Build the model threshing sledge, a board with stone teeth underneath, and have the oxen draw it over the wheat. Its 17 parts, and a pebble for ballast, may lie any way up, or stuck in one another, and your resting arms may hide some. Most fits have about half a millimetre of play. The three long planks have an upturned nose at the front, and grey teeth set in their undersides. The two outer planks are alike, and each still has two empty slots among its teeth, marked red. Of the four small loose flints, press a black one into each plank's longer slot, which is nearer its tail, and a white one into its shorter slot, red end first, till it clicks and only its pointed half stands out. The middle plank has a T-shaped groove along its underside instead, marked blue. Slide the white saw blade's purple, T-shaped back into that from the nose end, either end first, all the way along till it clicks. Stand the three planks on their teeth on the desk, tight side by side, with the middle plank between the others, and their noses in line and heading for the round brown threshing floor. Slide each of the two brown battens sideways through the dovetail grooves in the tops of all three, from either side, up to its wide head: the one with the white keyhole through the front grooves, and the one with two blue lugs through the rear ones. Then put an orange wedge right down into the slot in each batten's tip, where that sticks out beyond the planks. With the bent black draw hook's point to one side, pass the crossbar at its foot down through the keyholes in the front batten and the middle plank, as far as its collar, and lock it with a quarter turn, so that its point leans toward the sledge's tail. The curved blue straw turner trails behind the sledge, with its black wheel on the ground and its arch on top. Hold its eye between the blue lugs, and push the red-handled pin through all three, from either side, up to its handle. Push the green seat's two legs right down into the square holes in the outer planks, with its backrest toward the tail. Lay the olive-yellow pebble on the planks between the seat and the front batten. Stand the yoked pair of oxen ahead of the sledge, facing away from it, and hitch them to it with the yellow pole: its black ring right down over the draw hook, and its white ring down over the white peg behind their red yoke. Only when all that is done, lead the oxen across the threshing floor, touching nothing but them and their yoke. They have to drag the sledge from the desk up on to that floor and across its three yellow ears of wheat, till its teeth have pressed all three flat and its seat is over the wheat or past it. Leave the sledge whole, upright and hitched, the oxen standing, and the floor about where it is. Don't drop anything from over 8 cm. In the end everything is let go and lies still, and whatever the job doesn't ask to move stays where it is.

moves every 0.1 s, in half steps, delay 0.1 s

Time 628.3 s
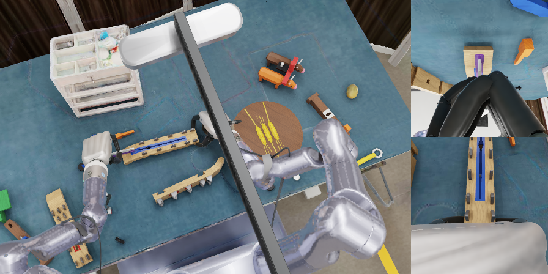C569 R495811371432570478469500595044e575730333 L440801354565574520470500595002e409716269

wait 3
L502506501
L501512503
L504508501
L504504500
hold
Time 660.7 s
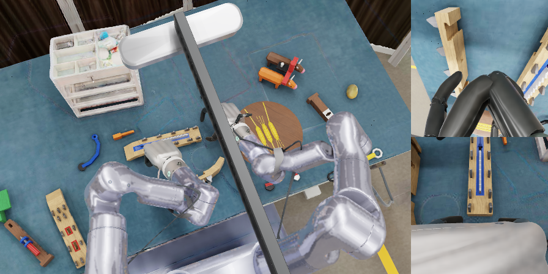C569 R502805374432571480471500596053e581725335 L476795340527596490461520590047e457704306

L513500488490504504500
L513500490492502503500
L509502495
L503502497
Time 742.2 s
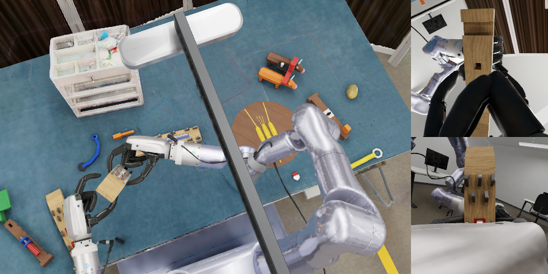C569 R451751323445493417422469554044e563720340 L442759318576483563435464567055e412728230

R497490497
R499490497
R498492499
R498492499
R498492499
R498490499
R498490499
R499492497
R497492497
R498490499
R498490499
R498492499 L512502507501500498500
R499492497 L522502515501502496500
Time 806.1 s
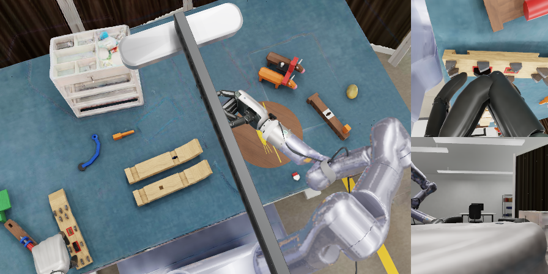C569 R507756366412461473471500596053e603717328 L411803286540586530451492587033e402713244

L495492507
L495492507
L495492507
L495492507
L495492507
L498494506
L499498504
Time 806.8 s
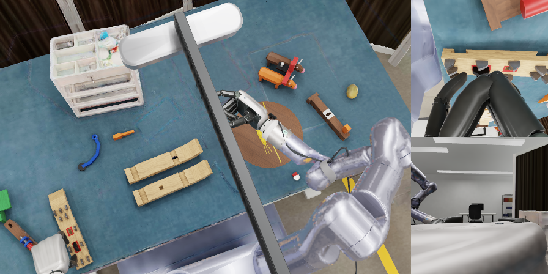C569 R507756366412461473471500596053e603717328 L411802286540586531451491587033e402713244

hold
hold
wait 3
R516510493512496492489
R533520487526490484489
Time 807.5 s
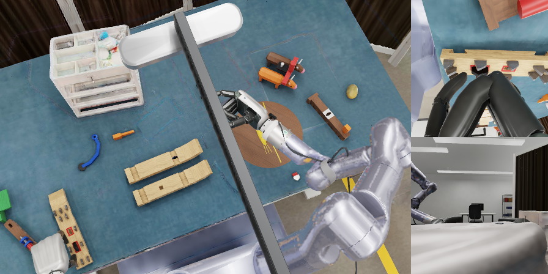C569 R508756365412463471470497595053e603717328 L411802286540586531451491587033e402713244

R542526487533488483500
R540524486533486483500
R538524485531486482500
R539524483531486482500
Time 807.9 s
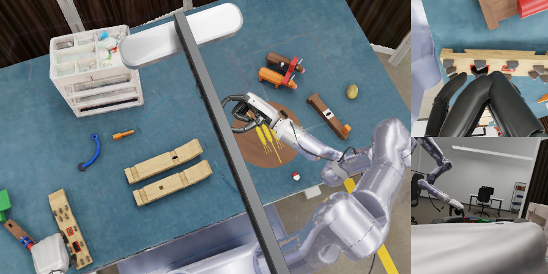C569 R516762363412484456460480589048e604716328 L411802286540586531451491587033e402713244

R541524484531484482500
R539524483530484484500
R539524483530484484500
R538524481530484484500
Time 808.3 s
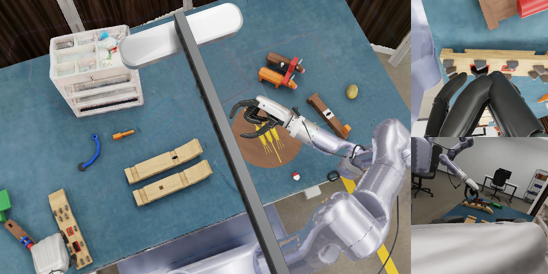C569 R525767360416506446447467578048e604716327 L411802286540586531451491587033e402713244

R538526481530484484500
R536526480530482484500
R536526480528482483500
R536524480528482483500
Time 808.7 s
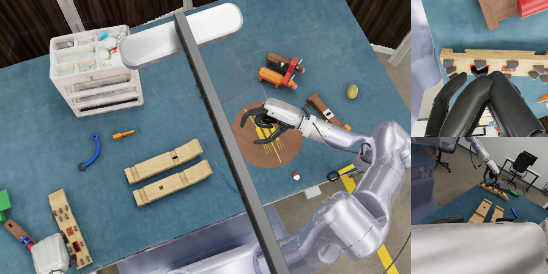C569 R533772357425529440434458563048e604717327 L411802286540586531451491587033e402713244

R537526478528482483500
R537526478528482483500
R537526478527482485500
R537526478527482485500
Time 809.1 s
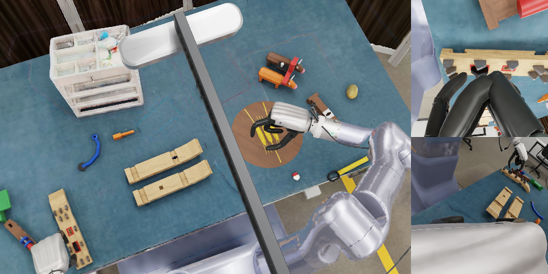C569 R541777353438550440422456544048e604718327 L411802286540586531451491587033e402713244

R537526478528480483500
R537526478528480483500
R536526480526482483500
R538524481526482483500
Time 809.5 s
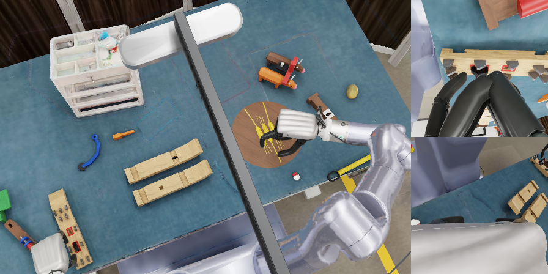C569 R549783349453570446412459523047e604718326 L411802286540586531451491587033e402713244

R540524481527482485500
R539526479527482485500
R539528479526482483500
R539528479526482483500
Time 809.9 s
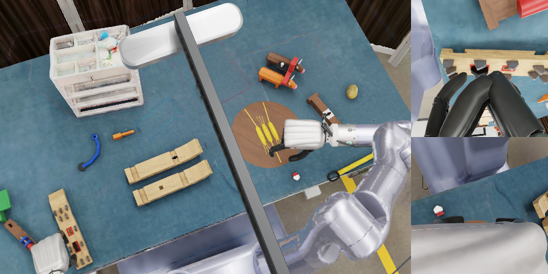C569 R556788345468585458406467503047e605715327 L411802286540586531451491587033e402713244

R540528480526482484500
R540528480526480484500
R540530480527480485500
R539532477527482485500
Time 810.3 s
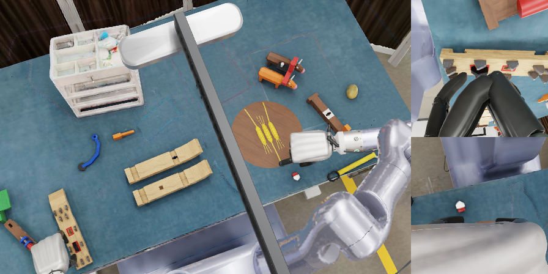C569 R565795342485596477404480481047e607711327 L411802286540586531451491587033e402713244

R537530478523484486500
R533524483518486488500
R527518487516488491500e515490489
R515512489509494495500e513494490
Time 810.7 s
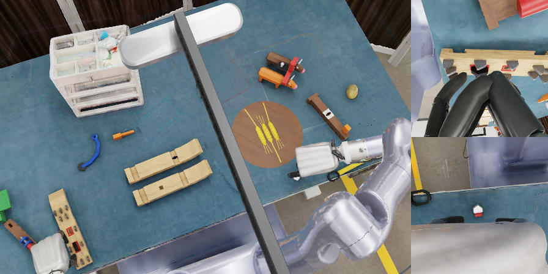C569 R571799338493599488405490470047e609709326 L411802286540586531451491587033e402713244

R511508494508496497500
R512510496509494495500
R516510493509494495500
R514510493509494495500
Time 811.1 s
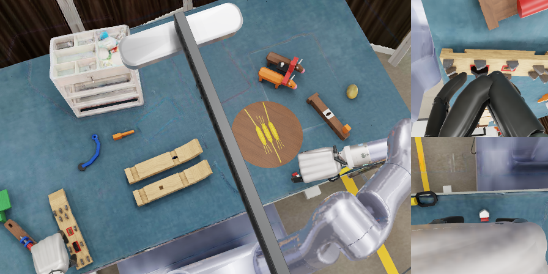C569 R573801338496600495406495466047e610708325 L411802286540586531451491587033e402713244

R512510492506496496500
R512510492506496496500
R511508494506496496500
R509504495
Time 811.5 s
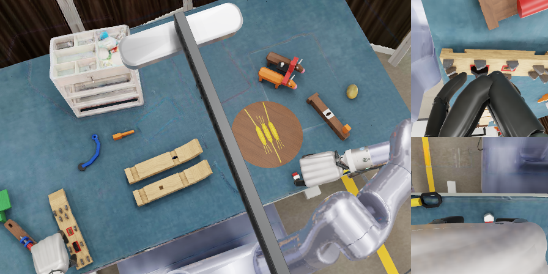C569 R575803337499600500407499463047e611708325 L411802286540586531451491587033e402713244

R505502498
hold
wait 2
R482510508
R466518514500504500500
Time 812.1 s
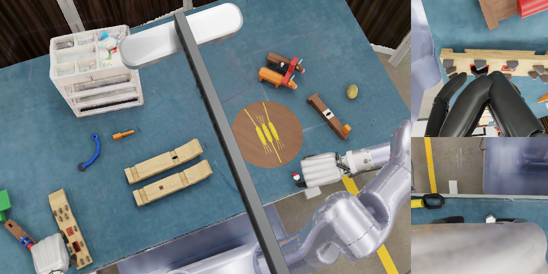C569 R575804337500600500407500463047e611708325 L411802286540586531451491587033e402713244

R459520516
R477510510
R487514506
R492522503
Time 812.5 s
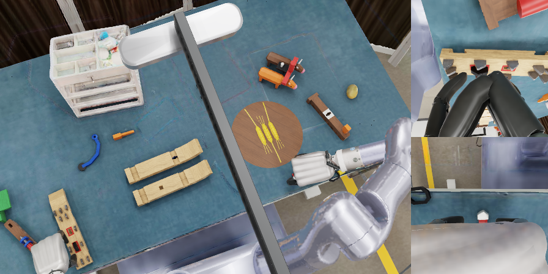C569 R570808339500600500407500464047e609711326 L411802286540586531451491587033e402713244

R490522503
R492514503
R495512502
R496512500
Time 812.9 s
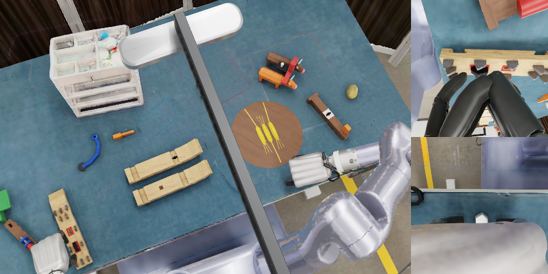C569 R569811339500600500407500464047e608715325 L411802286540586531451491587033e402713244

R496510500
R496504500
R496502500
R497504501500502500479
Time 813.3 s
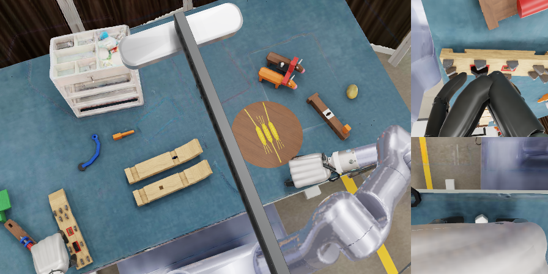C569 R569812339500600500407500464040e607716325 L411802286540586531451491587033e402713244

R497508501500502500479
R496506500500502500484
R497504503500502500492
R497500503500500500484
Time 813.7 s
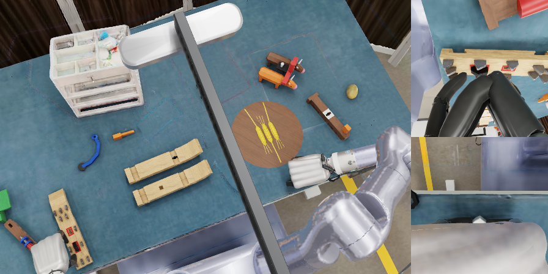C569 R569813339500600500407500464018e607717324 L411802286540586531451491587033e402713244

R497498503502500501486
R497498501502500501486
R499498502500502500486
R499498504
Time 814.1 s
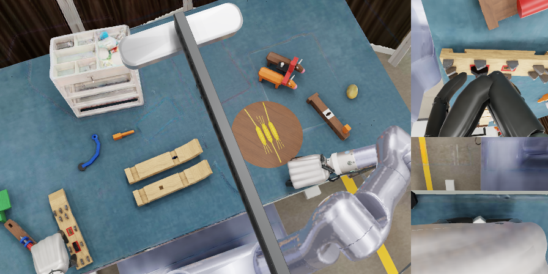C569 R569813339500600500407500464018e607717324 L411802286540586531451491587033e402713244

R499498504
R499498504
R499498504
R499498504
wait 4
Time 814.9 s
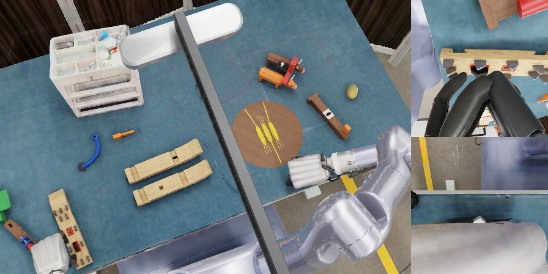C569 R569813339500600500406500465018e608714325 L411802286540586531451491587033e402713244

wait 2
R498472499
R496442499
R472456495499492497490
R446482485497484497490
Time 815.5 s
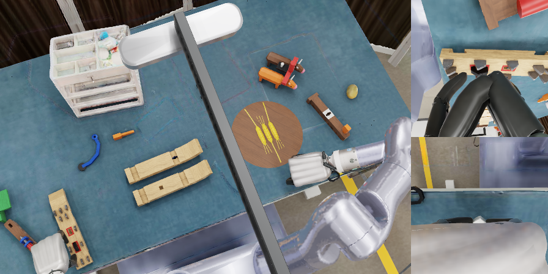C569 R566805339500600499407500464018e608707328 L411802286540586531451491587033e402713244

R437492479495482496490
R442496479495484496490
R440500478495486496490
R436502477495484496490
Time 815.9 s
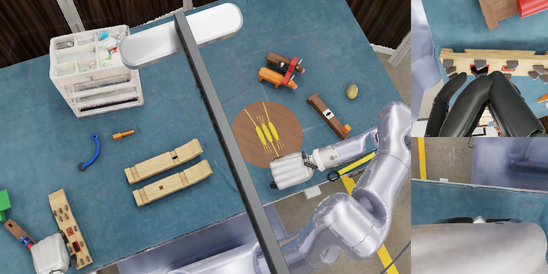C569 R552804334502600495411500454018e603702334 L411802286540586531451491587033e402713244

R460502486499490497490
R459502484498490499490
R444504478498488499490
R429502474498486499490
